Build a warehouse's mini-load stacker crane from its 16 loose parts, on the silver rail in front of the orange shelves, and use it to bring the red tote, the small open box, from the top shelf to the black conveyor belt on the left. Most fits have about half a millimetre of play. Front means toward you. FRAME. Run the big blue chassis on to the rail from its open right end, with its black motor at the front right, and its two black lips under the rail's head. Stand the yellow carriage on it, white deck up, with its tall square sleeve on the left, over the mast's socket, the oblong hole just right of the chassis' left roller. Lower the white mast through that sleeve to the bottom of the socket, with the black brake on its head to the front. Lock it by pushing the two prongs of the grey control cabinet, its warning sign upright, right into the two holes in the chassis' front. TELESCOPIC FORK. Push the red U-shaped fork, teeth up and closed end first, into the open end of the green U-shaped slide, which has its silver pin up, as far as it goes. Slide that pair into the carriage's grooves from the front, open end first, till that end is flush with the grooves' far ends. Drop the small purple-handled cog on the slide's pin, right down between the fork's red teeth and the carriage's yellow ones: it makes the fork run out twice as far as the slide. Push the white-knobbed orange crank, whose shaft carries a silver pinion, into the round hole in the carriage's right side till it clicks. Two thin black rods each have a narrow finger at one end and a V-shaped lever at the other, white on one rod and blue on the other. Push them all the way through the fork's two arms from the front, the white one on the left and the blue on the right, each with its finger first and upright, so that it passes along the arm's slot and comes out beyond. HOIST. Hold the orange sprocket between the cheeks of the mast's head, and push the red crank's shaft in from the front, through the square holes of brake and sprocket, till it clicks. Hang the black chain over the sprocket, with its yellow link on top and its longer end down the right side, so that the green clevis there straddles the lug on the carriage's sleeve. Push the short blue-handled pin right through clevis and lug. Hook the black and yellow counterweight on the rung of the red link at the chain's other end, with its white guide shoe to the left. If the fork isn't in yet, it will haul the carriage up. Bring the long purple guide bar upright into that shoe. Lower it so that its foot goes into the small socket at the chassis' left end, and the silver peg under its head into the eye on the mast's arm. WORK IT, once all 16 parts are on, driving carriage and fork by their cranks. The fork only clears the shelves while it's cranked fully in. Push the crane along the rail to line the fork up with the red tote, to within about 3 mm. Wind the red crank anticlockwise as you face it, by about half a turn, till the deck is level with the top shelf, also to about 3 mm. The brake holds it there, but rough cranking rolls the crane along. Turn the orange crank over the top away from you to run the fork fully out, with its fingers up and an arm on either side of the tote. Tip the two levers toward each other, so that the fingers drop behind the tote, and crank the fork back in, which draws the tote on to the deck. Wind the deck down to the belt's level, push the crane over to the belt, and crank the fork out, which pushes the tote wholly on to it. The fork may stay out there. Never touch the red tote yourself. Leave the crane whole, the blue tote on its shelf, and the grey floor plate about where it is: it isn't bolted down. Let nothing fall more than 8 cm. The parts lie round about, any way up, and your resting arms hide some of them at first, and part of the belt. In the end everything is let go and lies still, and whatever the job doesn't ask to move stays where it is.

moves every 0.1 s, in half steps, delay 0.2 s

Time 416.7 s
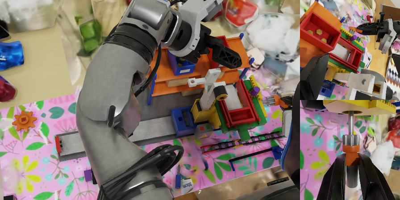C563 R591664334461570560484431570014e621590296 L548629337581558509548443433080e499595294

hold
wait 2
L492496493
L481494487503500503500
L480490480
L483488477504504501500
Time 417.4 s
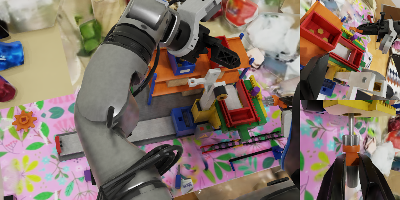C563 R591664334460570560484431570014e621590296 L546629336580559510549444433080e497595293

L484486475504504499500
L488490481
L488494481504504499500
L483498481506504502500
L477498481508502503500
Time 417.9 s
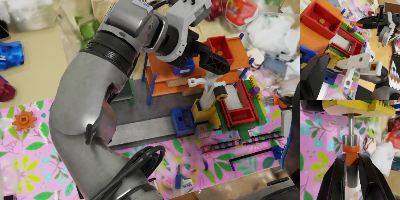C563 R591664334460570560484430570014e621590296 L541627332579560510549447431080e491595289

L478498479508502501500
L478498479508504501500
L480496480510504502500
L481496482510504502500
L487498489506502500500
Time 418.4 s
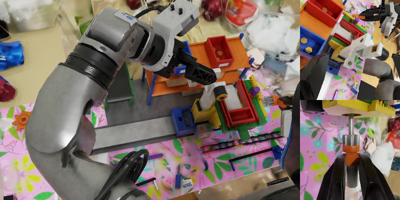C563 R591664334460570560484431570014e621590296 L535628328578562513550452427080e485596285

L489502490506502500460
L484508486508502501460
L479512482510504502460
L481510482510504502460
L480510484510504502465
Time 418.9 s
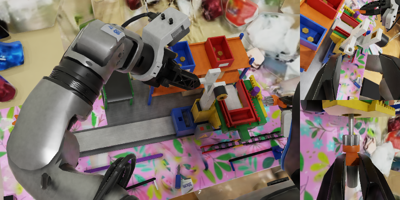C563 R591664334460570560484431570014e621590296 L530629324577562514549456425034e481597280

L480512484510504502483
L480512484510504502500
L485508488508504501500
L489512490508502501500
L493520491508502501500
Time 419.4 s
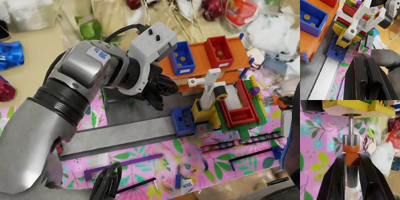C563 R591664334460570560484430570014e621590296 L526632320576563516548462421000e477598274

L491526490508502501500
L490526492508500501500
L488528491508500501500
L489528490506502500500
L489528490508502501500
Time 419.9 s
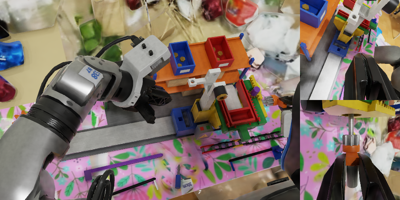C563 R591664334460570560484430570014e621590296 L524638318576562518548465419000e475600270

L491522490506502500500
L496524494
L499528496504500499500
L499534496
L499536497504498499500
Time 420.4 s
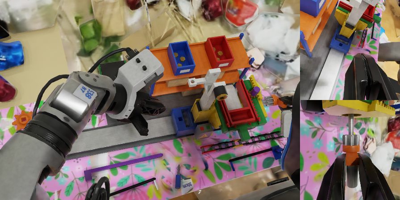C563 R591664334460570560484430570014e621590296 L523643316576561520547468417000e475603267

L498536499
L498536499504498499500
L498536499
L498528499
L502528501502496501500
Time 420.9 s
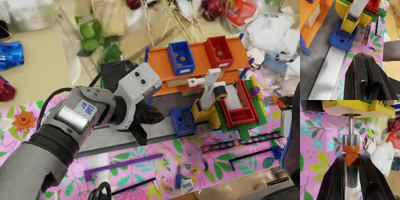C563 R591664334460570560484430570014e621590296 L523650315577560522547470417000e475607265

R498500499502498501490 L504532501e508528495
L506536502503496499500e510532495
L502534507
L501530509504496499500
R503502499497500501490 L504534506
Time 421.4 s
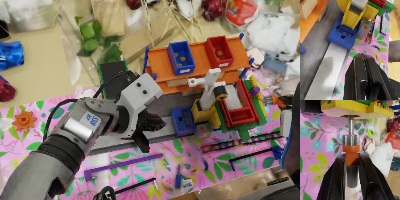C563 R590664334460569560485430570014e621590296 L524657316577560524548470418000e477612265

R501502498 L504538501502496501500
L502532501
R500502500 L506528502
R500502500 L507528505
R498502499 L509530503500498500500
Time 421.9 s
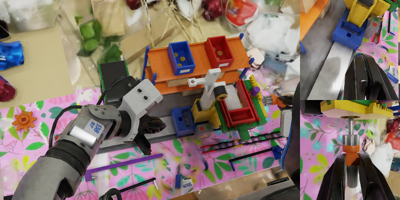C563 R590664334459569560485430570014e621590297 L526663317577559526550472418000e480616266

L506528502
R498500499 L506526502
R496500499 L506524502499498502500
R496500499 L504520499
R496500501 L504518499
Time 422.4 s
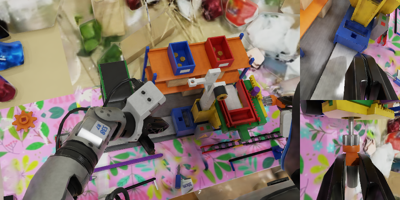C563 R590664334459569560485430570014e621590297 L528668319576558528551472418000e482619267

R496500501 L505518498
R496500501 L507518498
R496498501 L504516499500498500500
R496498501 L504516499
R496498501 L504516499
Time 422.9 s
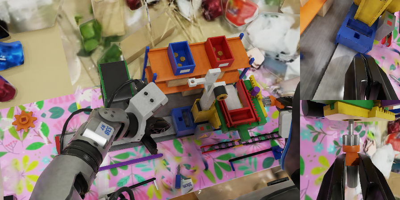C563 R589664334459569560484430570014e621590297 L529670320576558528551472419000e484620268

R496500501 L505514498
R496500501 L505514498
R494500500 L506512496
R492498499 L508510496
R492498499 L506506496
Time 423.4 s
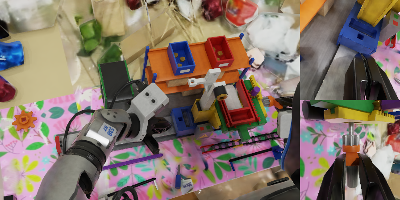C563 R588664333459569560484430570014e621590297 L530672321576558529552472419000e485621269

R491498501 L506506496
R489500500 L506504496
R492500499 L506504496
R496500501 L508504496
L512504496
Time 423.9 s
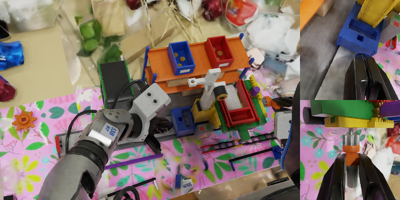C563 R587664333459569559484430570014e621591297 L530672321576558529553473419000e486622269

L510504495
L506502496
L504502495
L504502495
L504502495
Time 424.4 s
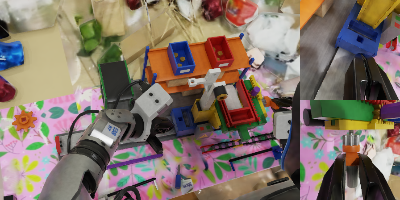C563 R587664333459569560484430570014e621591297 L531672321576558529553472420000e486622270

L504502495
L504502495
L503502497
hold
hold
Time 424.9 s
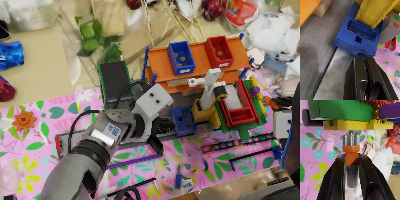C563 R586664333459569560485430570014e621591297 L532672321576558529552472419000e486622270

hold
R498498499
hold
R496498499
R496500499
R494500498
R494500498
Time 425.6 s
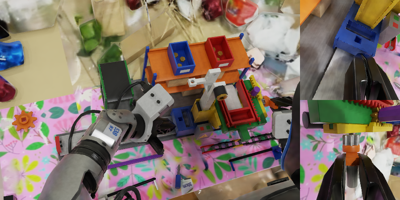C563 R586664333459569560485430570014e621591298 L532672321576558529552472419000e486622270

R494500498
R494500500
R494498500
R494498500
R492498499
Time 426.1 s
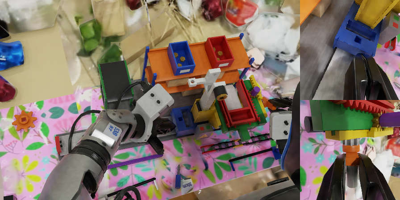C563 R584664333459569559484431570014e620591298 L532672321576559529552472419000e486622270

R492500499
R492500499
R492498497
R492498497
R490498498
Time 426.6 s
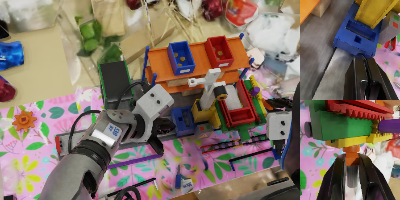C563 R583664332459569559484431570014e620592298 L532672321576559529552472419000e486622270

R490500498
R490498498
R492498499
R490498498
R492500499
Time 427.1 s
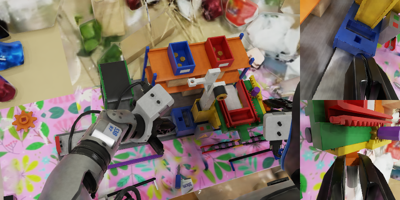C563 R581664332460569560484431570014e620592299 L532672321576559529552472419000e486622270

R492500497
R500500500500500500490
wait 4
R498498499499498502490
R496498499
R494498498
R494498498
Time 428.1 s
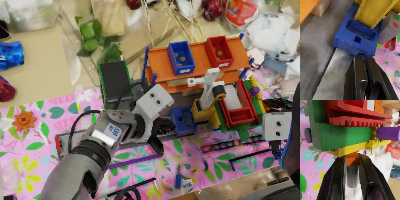C563 R581664332460570560484431570014e619592299 L532672321576559529552472419000e486622270

R492498497
R490498498
R488500498
R488500498
R491500497
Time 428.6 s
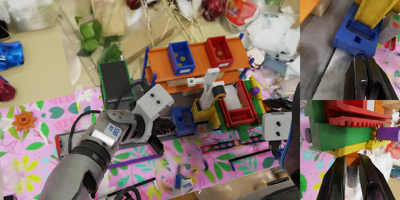C563 R581664332461570560484430570014e619592299 L532672321576559529552472419000e486622270

R491498497
R491498497
R491498497
R491498497
R491498497
R491500497
R491500497
R492500497
R496500499
R498500499
R503498499
R506498500
R506498500
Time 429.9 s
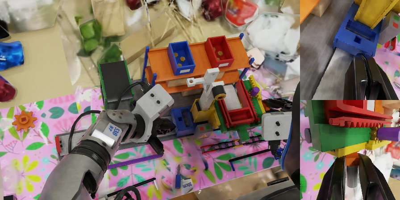C563 R581664332460570559485431571014e619592299 L532673321576559529552472419000e486622270

R508498503
R509498503
R509498503
R508498503
R508498503
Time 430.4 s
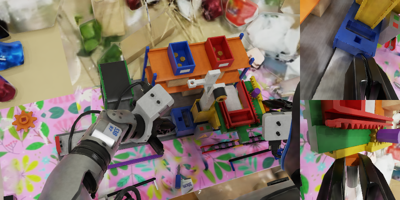C563 R581664331459570559485432571014e620592299 L532673321576559529552472419000e486622270

R508498503
R508498503
R508498503
R508498503
R508500503
R505500504
R505500504
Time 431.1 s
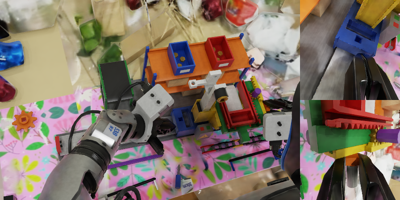C563 R581663331459570559485431571014e620592299 L532673321576559529552472419000e486622270

R505500504
R505500504
R505500504
R505500504
R504500501
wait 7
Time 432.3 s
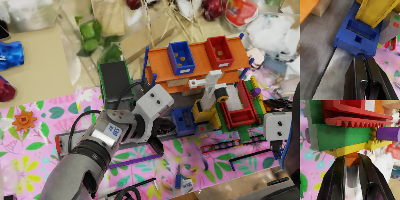C563 R581664332460570559485431571014e620592299 L532673321576559529552472419000e486622270

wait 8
R498502499
R496502499
R494502500
R492502499
R492500499
R492500499
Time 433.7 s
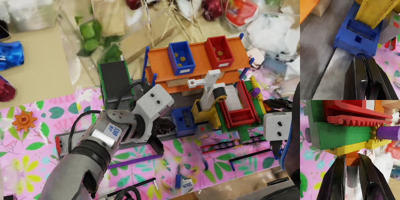C563 R581664332460570560484431570014e620592299 L532673321576559529552472419000e486622270

R490500498
R488500498
R488500498
R488500498
R490500498
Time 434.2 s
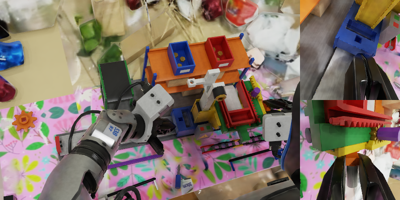C563 R581664332461569560484430570014e619592299 L532673321576559529552472419000e486622270

R490500498
R490500498
R490500498
R490502498
R490500498
R492500499
R500500500500500500490
hold
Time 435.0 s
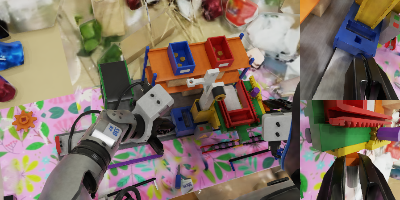C563 R581664332461570560484430570014e619592299 L532673321576559529552472419000e486622270

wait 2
R500500500494500500490
R499500502488500498490
R497498501484500496490
R496498499482500496490
R496500499482500498490
R494500498482500498490
R494500498482500498490
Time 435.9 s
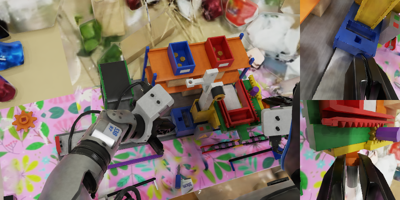C563 R581663332463576553482438576014e619590299 L532673321576559529552472419000e486622270

R492500497482500498490
R492502497484500498490
R492502497487500500490
R492502497494500500490
R492500497
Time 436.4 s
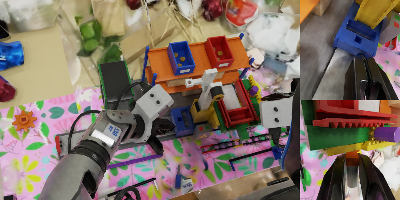C563 R580663332465582545481447582014e619588300 L532673321576559529552473419000e486622270

R494500498
R492500497
R492500497
R492500497
R492500497
R492500497
R494500498497498503490
R494500498498498506490
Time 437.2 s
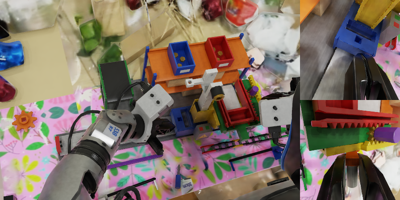C563 R580663332466583544481448583014e619588300 L532673321575559529552473419000e486622270

R494500498498498506490
R497500501498498506490
R499500502
R499500502501498504490
R498498499
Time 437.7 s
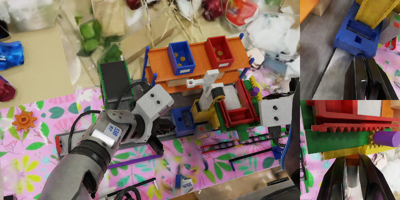C563 R580663332463583542481449584014e619588300 L532673321576559529552473419000e486622270

hold
hold
hold
hold
hold
hold
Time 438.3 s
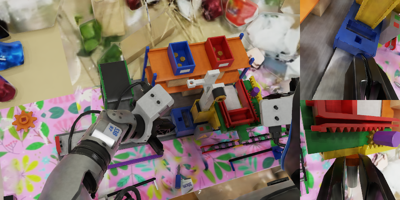C563 R580663332463583542481449584014e619588300 L532673321576559529552473419000e486622270

hold
hold
hold
R502500501500500500521
R504500501501502498521
R504502501499502496514
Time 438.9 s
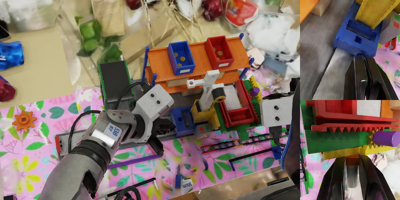C563 R580663332462582543482448583019e619588300 L532673321576559529552473419000e486622270

R504504499
R504506499
R504506499
R504506499
R504506499
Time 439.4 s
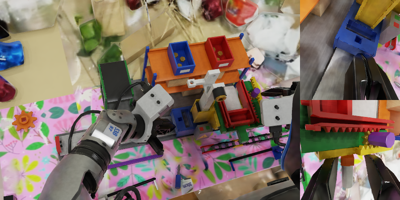C563 R579662332462582543482447583033e619588300 L532673321576559529552473419000e486622270

R504506499
R504504499
hold
hold
hold
R508500503
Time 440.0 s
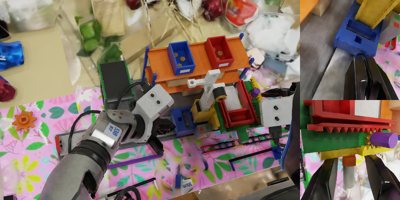C563 R580663332463582543481448583033e619588300 L532673321576559529552473419000e486622270

R513500505
R518500504
R519500505
R524502504
R528502506
R528502506
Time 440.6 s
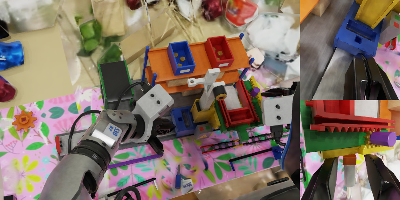C563 R580662332461582542482448584033e619588299 L532673321576559529552473419000e486622270

R521502508513500500500
R516502508523498506500
R513502511531496509500
R509500512533494510500
R509498512535496509500
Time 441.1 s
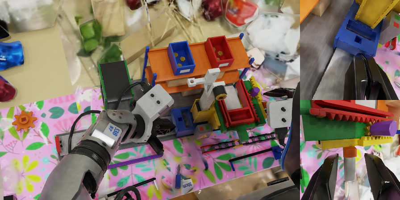C563 R582663333456575549483440578033e620589298 L532673321576559529552473419000e486622270

R510498512535496509500
R510498512535496509500
R510498512535494509500
R510496512535494509500
R510496512533496508500
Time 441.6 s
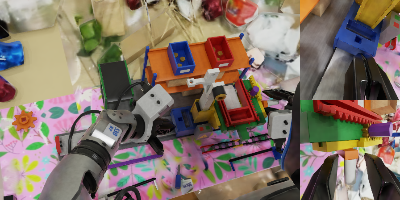C563 R580663335447556564488421560033e620595298 L532673321576559529552473419000e486622270

R512498509522498504500
R512498507513500498500
R512496507508500496500
R513498505506500496500
R513498505506502496500
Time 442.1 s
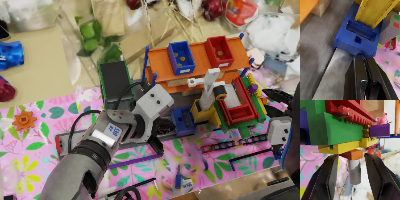C563 R580663336443545569491413549033e619599298 L532673321576559529552473419000e486622270

R513498505
R513498505
R513498505
R513498505
R513498505
R513498505
R513498505
R513498505
R513498505
R513498505
R511498504
R509500503
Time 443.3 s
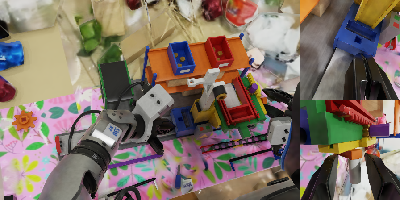C563 R580663336443544569491413548033e619599298 L532673321576559529552473419000e486622270

R506502500
R503504497
R503502497
R503504497
R501504496
R501504496
R501504496
R501504496
R499504496
R497504497
R493502495
R491502495
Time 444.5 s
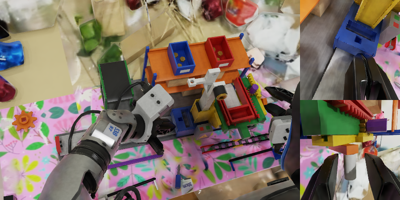C563 R582662337444543571490412546033e619599298 L532673321576559529552473419000e486622270

R489502496
R490502498
R488500498
R488500498
R491500497
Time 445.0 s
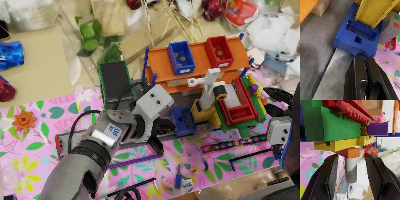C563 R581662337445544571489412546033e619599298 L532673321576559529552473419000e486622270

R492500497
R492500499
R492500497
R492500497
R492500499
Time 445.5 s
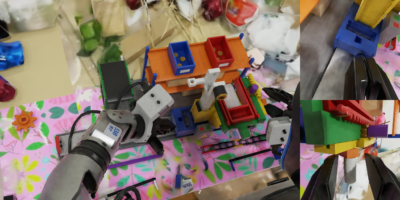C563 R580662337445544571488412546033e619599298 L532673321576559529552473419000e486622270

R492500499
R492500499
R492500497
R492500497
R492500497
R492500497
R492500497
R492500499
R492500499
R492500497
R492500497
R492500497
R494500498
R494500498
R494500498
R494500498
R492500497
R494500500
R494500500
R504500501 L491500497
